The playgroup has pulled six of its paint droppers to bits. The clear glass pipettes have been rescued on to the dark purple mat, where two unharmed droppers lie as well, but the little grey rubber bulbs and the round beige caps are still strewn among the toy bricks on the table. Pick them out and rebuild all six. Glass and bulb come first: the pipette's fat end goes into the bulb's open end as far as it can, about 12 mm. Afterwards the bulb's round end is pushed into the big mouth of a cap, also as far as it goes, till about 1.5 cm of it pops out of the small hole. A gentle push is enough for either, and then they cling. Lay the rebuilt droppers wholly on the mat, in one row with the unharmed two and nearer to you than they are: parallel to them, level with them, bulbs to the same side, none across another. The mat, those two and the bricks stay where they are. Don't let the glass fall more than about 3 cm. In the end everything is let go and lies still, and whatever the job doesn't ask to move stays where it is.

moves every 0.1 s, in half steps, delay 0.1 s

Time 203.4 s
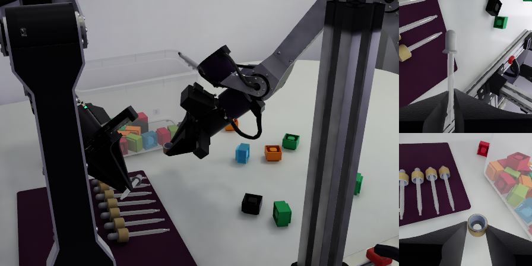C527 R485616458426566516500477597021 L475601399562574474578438506005

R492474448536488497490
R492478446536488495490
R492484446536490493490
R492484444536490493490
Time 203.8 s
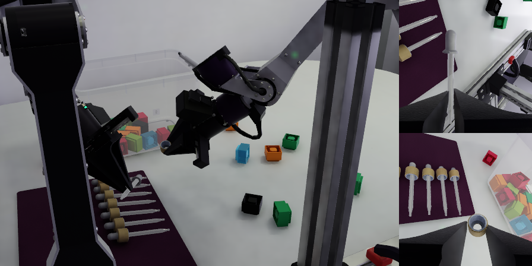C527 R484612451428563529494453588021 L475601399562574474578438506005

R492488442535488491490
R492490442535488489490
R492490442535490489490
R490490443535490489490
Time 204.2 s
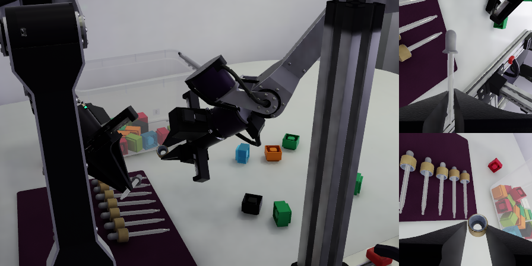C527 R483610443431560541486433573021 L475601399562574474578438506005

R488492443535490487490
R488494443533490486490
R486496443533492484490
R486496445533492482490
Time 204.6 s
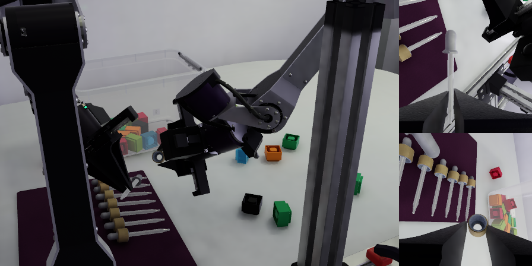C527 R482608434435554553476419554021 L475601399562574474578438506005

R484498445531492482490
R482498451527494484490
R485500461519494489490
R486502469512496493490
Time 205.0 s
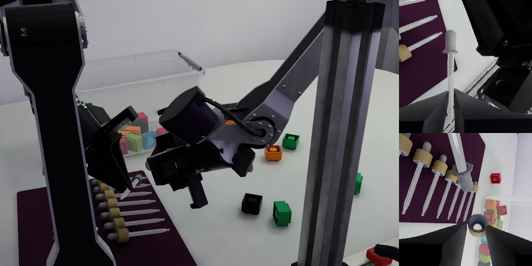C527 R480606426439550562466413536021 L475601399562574474578438506005

R490502477508498495490
R490502479504498496490
R491502481504498496490
R491500483
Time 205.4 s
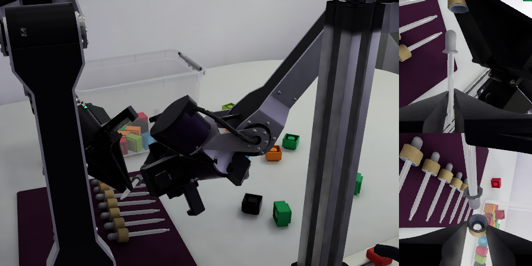C527 R479606422440549563462413532021 L475601399562574474578438506005

R491500483504498498490
R491500485
R493500490
R498502496
